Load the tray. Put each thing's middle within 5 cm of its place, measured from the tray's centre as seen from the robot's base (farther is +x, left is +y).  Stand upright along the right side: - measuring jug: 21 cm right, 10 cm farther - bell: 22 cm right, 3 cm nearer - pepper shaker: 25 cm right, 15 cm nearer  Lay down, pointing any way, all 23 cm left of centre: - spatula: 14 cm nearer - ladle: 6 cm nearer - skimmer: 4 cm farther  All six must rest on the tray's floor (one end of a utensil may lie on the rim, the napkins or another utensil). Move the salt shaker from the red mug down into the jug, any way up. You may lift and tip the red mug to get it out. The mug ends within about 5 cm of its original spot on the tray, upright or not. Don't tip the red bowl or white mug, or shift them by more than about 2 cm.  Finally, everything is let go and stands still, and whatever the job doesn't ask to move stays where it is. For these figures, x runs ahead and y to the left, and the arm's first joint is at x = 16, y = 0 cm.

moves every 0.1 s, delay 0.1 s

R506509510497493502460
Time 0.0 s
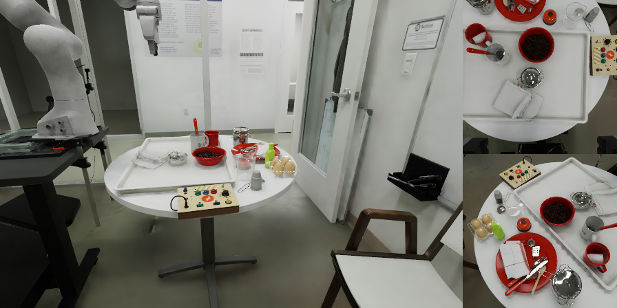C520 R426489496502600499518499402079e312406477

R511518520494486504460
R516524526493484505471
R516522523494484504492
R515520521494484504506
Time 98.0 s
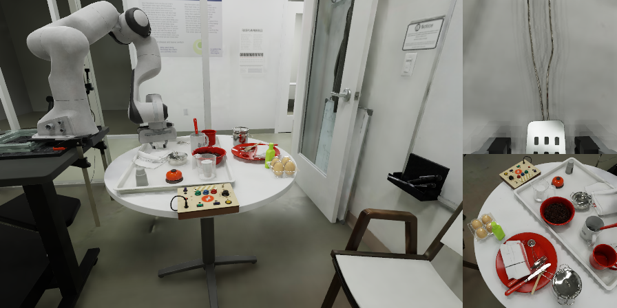C520 R401608557500600500588500548046e385458549

hold
hold
hold
hold
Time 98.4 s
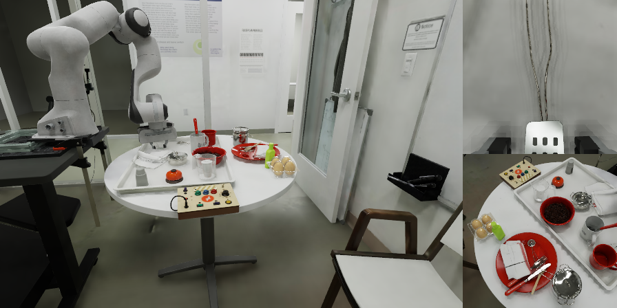C520 R401608557500600500588500548046e385458549

hold
hold
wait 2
R502486497
R504472495501502500500
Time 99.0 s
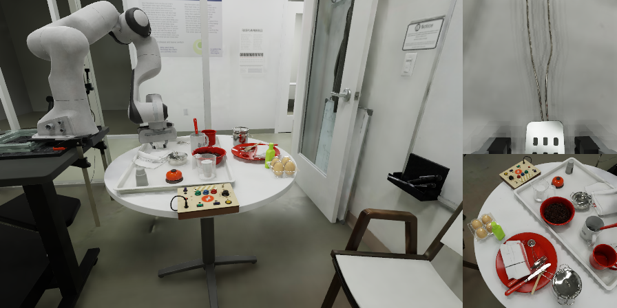C520 R401607557500600500588500548046e386457548

R512468488501504500500
R518476481500505500500
R522486478501505501482
R523487480501504501482
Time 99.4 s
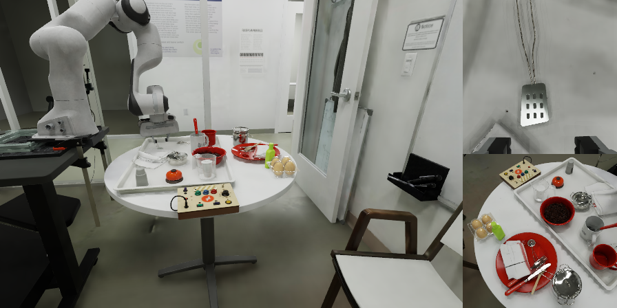C520 R407596551500600501590499543038e390446540

R524489481501504500500
R525490481501505500507
R525492482501505500500
R527492482501504500500
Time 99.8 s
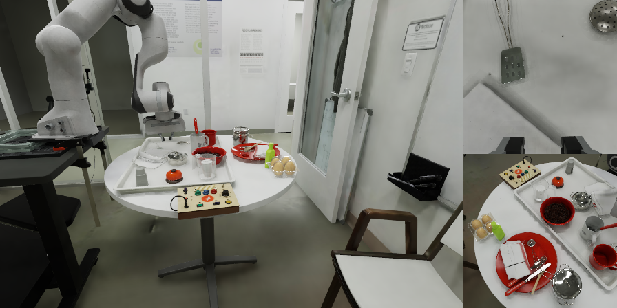C520 R418591542500600502593499536026e400441526

R530492484501504500500
R528495485501505501500
R529496486501505501500
R529496486501505500500e511499465
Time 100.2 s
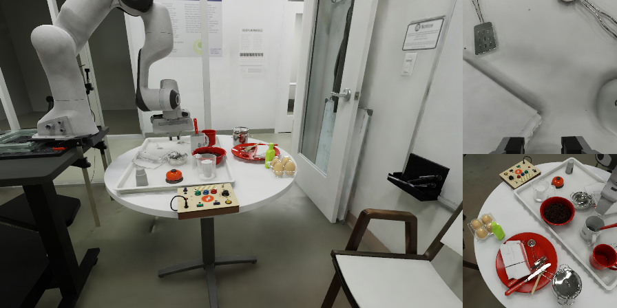C520 R430588535500600503596499529026e409438506

R529497488500505500500e508501471
R530497490500504500500
R532498491501504501500
R533500490502505501500
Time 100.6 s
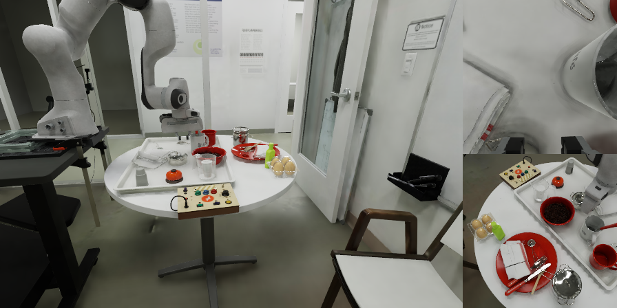C520 R443586529501600504598498522026e412438492

R533502492501505500500
R533502494501505500500
R533501496501505500500
R534502495501505500500
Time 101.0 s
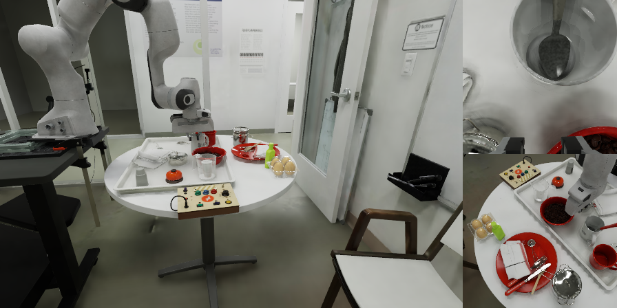C520 R457586525501600505599498514026e415441483

R534503495501505500500
R533504498501505501500
R534504499501505501500
R535504499501505500500
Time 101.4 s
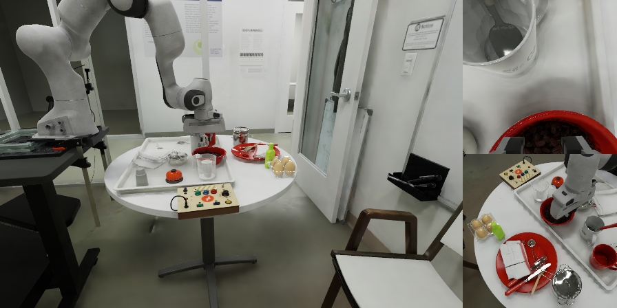C520 R471586523501600506600498506026e417446477

R535505501501505500500
R535506501501505500500
R535506502501505500500
R535506503501505500500
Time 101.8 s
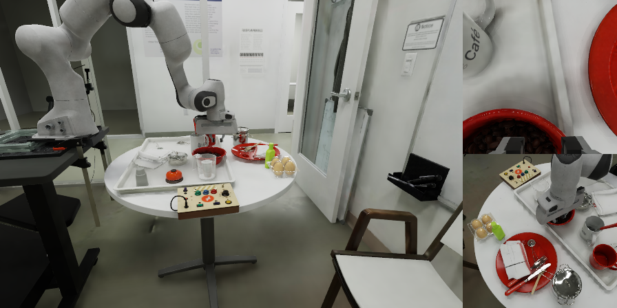C520 R486587522502600508600498498026e420453475

R535507505501505500500
R535507505500505500500
R535508506500504500500
R535508507501504500500
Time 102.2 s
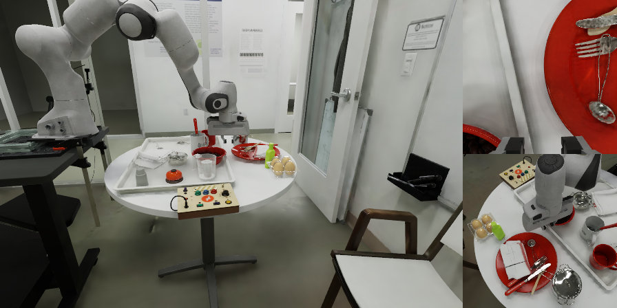C520 R500589523503600509600498491026e423462476

R521506505501503500500
R517506504500503500500
R518505506500503500500
R523506506500503500500
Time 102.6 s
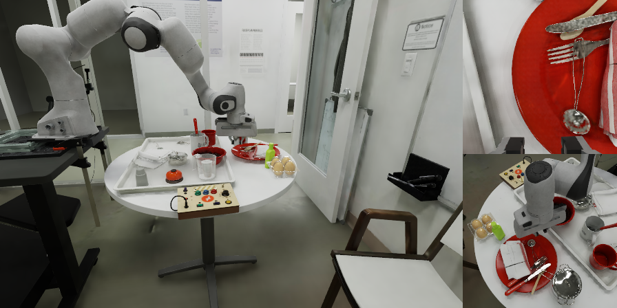C520 R509591525503599510599498486026e425470478

R513506504
R510505503500502500500
R510503503
R512504504
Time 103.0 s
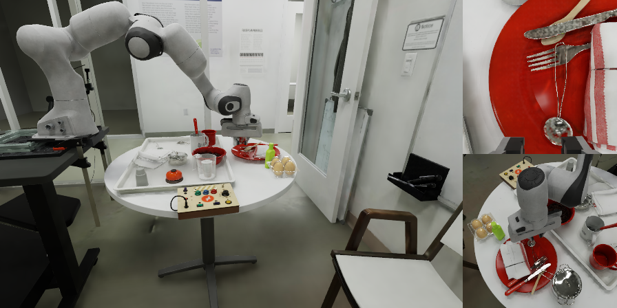C520 R515592527503599510599499483026e425476481

R509505504500501500500
R508504503
R507504502500502500500
R507503503
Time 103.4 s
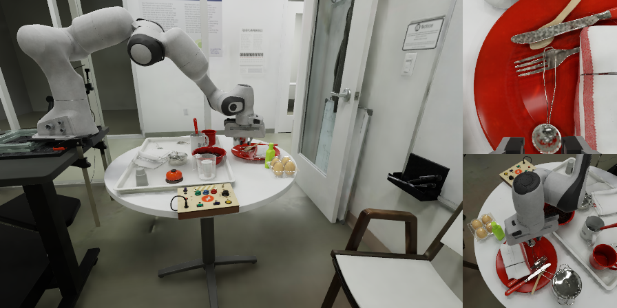C520 R519593528503599510598499482026e425480483

R507504503
R505503502
R502503501
R500502500
